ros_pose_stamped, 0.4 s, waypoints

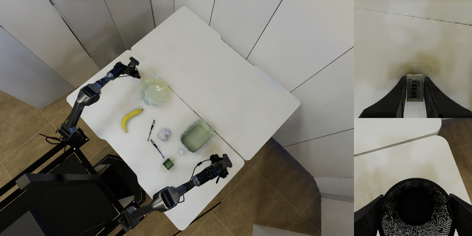R 590 -433 101, 50 -10 -86, -21 -98 -1, 80. L 586 427 25, 40 8 -91, 20 -98 0, 21. Camera 332 -308 1364, 18 20 -96, 76 -65 1
right_pose: {position: {x: 0.5904, y: -0.4330, z: 0.1010}, orientation: {x: 0.959, y: -0.104, z: 0.264, w: 0.024}}
right_gripper: {position: 0.0801}
left_pose: {position: {x: 0.5856, y: 0.4266, z: 0.0247}, orientation: {x: -0.973, y: -0.096, z: -0.209, w: 0.022}}
left_gripper: {position: 0.0209}

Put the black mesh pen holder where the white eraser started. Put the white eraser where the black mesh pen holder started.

right_pose: {position: {x: 0.5960, y: -0.4345, z: 0.0901}, orientation: {x: 0.957, y: -0.098, z: 0.271, w: 0.027}}
right_gripper: {position: 0.0391}
left_pose: {position: {x: 0.5919, y: 0.4287, z: 0.0161}, orientation: {x: -0.971, y: -0.095, z: -0.219, w: 0.023}}
left_gripper: {position: 0.0000}
